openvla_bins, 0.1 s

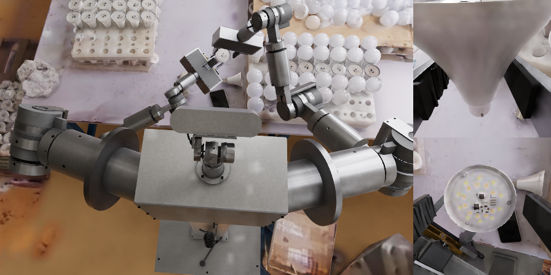R 72 -336 1296, -31 9 95, 95 13 30, 78. L 54 -330 1354, 60 -56 57, 60 79 14, 43. Camera 1370, 0 -35 -94

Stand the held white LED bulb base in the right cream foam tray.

126 128 133 125 126 127 208 128 128 128 128 128 128 0
